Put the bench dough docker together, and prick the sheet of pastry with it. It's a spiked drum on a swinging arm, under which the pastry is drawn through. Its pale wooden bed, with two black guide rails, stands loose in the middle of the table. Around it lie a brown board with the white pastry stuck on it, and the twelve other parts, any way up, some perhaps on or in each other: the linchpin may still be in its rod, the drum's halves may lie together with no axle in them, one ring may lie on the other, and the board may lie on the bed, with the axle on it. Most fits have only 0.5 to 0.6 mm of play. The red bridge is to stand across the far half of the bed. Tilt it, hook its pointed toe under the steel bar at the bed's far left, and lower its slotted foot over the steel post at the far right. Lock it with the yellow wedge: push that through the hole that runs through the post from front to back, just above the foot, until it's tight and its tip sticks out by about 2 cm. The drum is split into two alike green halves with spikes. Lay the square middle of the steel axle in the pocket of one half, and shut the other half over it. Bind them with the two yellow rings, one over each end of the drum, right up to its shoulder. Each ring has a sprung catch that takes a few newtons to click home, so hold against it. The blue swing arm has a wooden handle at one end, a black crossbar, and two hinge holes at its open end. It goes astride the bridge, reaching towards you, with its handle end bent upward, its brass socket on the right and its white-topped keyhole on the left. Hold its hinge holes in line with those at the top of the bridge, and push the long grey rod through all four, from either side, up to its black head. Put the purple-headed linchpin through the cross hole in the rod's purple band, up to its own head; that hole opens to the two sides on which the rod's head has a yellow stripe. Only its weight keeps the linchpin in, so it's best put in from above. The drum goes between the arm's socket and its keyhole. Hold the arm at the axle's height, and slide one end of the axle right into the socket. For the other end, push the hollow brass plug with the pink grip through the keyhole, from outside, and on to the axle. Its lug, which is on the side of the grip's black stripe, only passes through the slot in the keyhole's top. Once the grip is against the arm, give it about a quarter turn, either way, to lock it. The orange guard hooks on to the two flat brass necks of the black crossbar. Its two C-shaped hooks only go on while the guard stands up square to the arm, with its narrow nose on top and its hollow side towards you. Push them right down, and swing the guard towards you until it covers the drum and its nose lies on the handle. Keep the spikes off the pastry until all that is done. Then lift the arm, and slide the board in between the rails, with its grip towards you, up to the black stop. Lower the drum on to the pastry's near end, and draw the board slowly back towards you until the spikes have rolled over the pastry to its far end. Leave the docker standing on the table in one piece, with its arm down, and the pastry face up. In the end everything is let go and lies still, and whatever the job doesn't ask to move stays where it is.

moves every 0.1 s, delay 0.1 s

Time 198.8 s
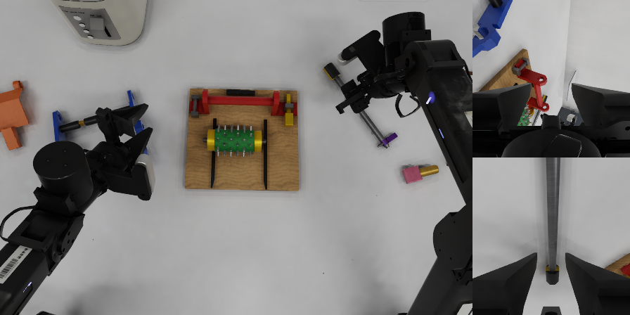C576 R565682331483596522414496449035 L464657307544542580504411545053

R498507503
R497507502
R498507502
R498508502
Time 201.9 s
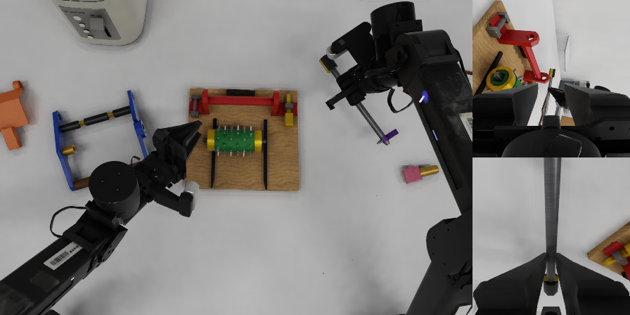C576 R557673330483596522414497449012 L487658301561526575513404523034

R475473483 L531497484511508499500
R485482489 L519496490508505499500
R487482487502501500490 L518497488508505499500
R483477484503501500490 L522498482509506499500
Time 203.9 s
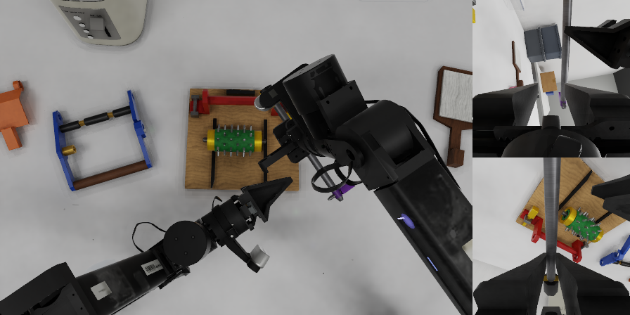C576 R526644300482592534415502447012 L524654279583493556503401484034

R498505506 L504504504
R499504505 L503504503
R499504505 L501504502
R499504506 L500504501
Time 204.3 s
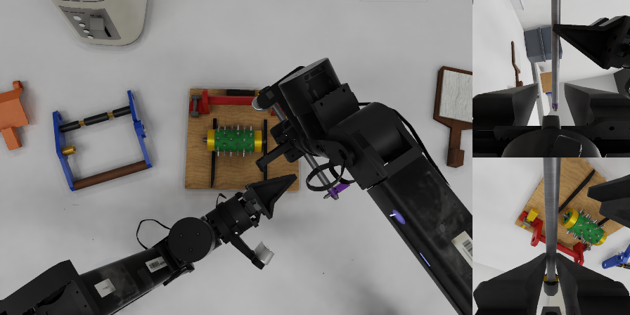C576 R525647301482592534415503447012 L525654280583494556503401484034

R500504506 L500504501
R500503506 L500504501
R500501504 L500504501
R500498503 L500503501
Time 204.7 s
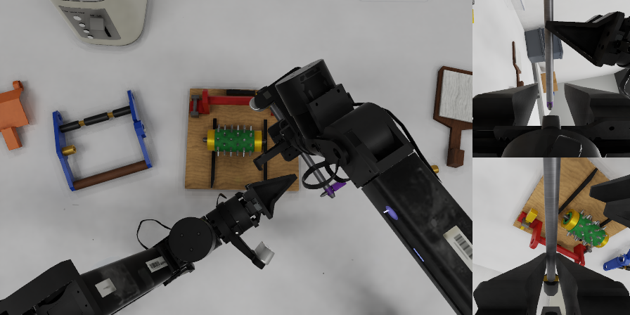C576 R524650302482592534415503447012 L525654280582494556504401484034

R501497502
R501497503
R501497503
R501497502
R501497502
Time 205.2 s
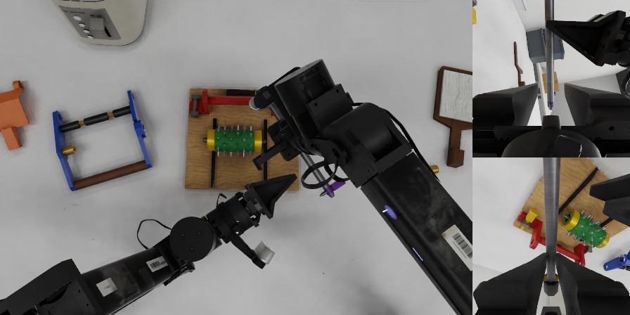C576 R524650302482592535415503447012 L525655281582495557505401484034

R501497501
R500498501
R500498500
R500498500
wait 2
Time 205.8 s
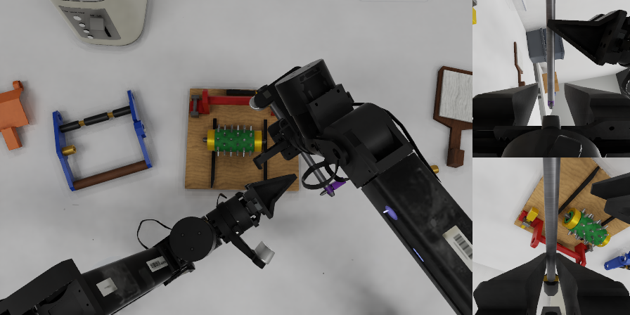C576 R524650303482592535415503448012 L525655281582495557505401484034

hold
L503500502
L507499505
L511499507501501500500
L512500508
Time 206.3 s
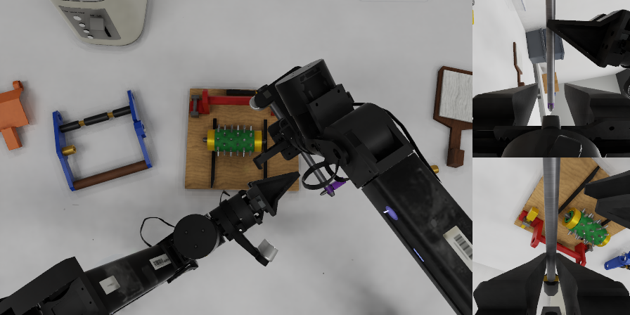C576 R524650303482592535415503448012 L527655282582494557504401484034

L507501505
L506500504
L507499505
L507500505
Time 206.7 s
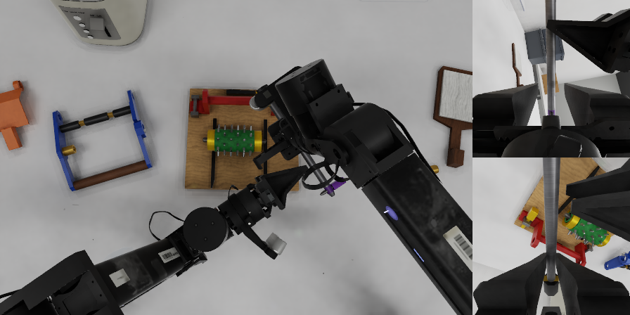C576 R524650303482592535415503448012 L530655284582494557504402483034

L506501503
L506501503
L506500504
L506500504
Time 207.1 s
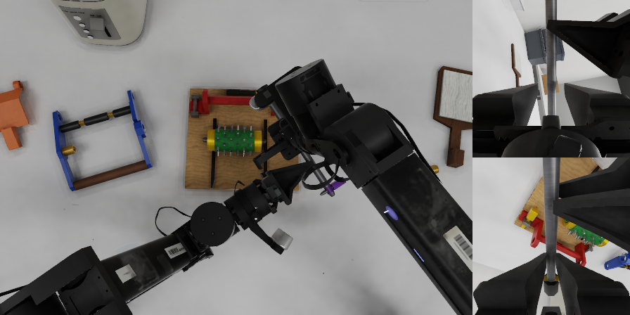C576 R524650303482592535415503448012 L533655286582494557504402483034

L504500502
hold
hold
hold
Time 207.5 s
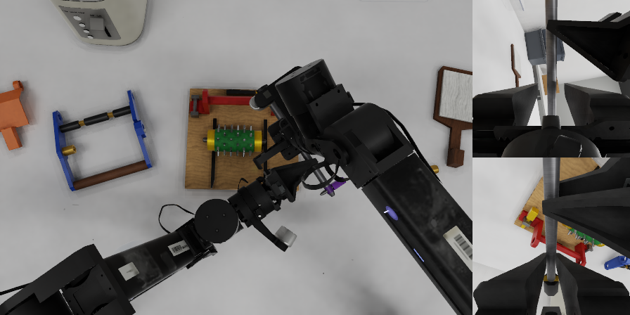C576 R524650303482592535415503448012 L534655287582494557505402483034

L501500499500500500466
L500500499500500500466
L500500500500500500481
L500500500500500500489
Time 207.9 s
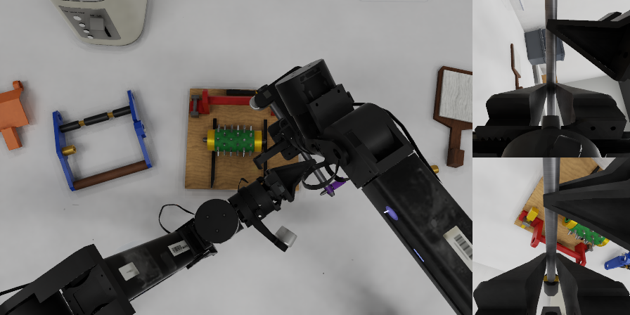C576 R524650303482592535415503448012 L534655287582494556505402483012

L500500500500500500489
L500500500500500500489
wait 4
R500500500500500500523
R500500500500500500523
R500500500500500500517
L500498500
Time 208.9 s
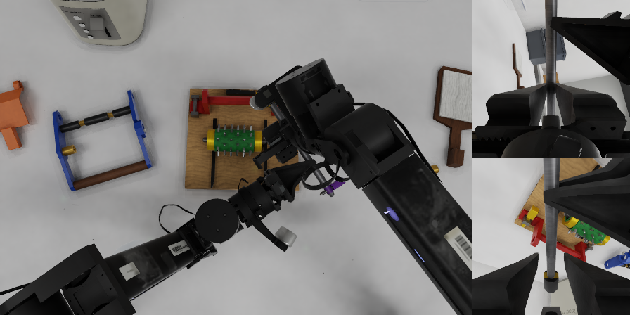C576 R524649303482592536415503448032 L534655287582495557505401484012

L500498500
L500497500
L500497500
L500498500
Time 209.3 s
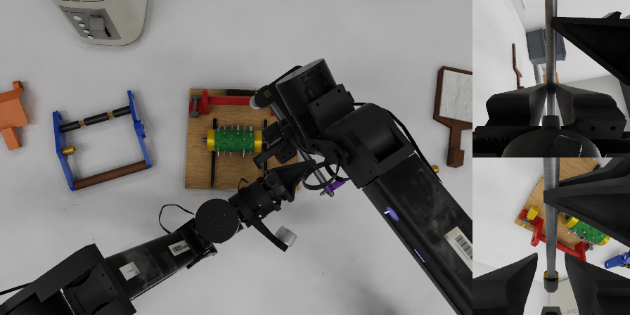C576 R524649303482592536415503448033 L534655287582495557505401484012

hold
hold
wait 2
R501496498
R502491496
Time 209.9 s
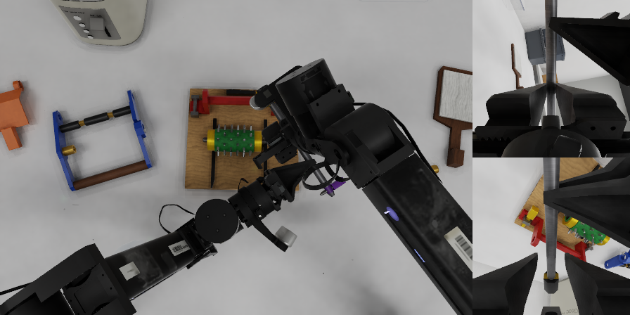C576 R524649303482592536415503448033 L534655287582495557505402483012

R504482492
R506475489
R508475488498505501494
R509480487497509502494
